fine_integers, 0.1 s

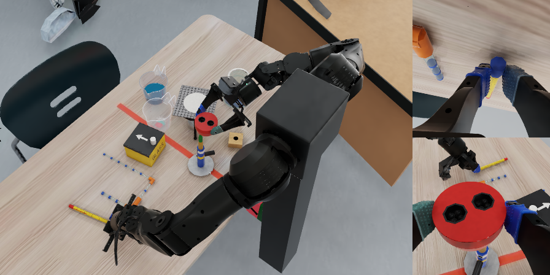R 251 -13 233, 27 90 -35, 96 -28 0, 62. L 337 307 19, 58 6 -81, -27 96 -12, 13. Camera -186 544 1206, 35 -44 -83, -78 -63 1
25073,-1303,23312,-17128,-12806,-11879,6170,33690,30738,1915,-3884,24900,-456,1261

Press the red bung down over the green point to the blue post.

24940,-1226,22748,-17162,-12801,-11809,2137,32398,31211,1924,-3522,25027,-433,0
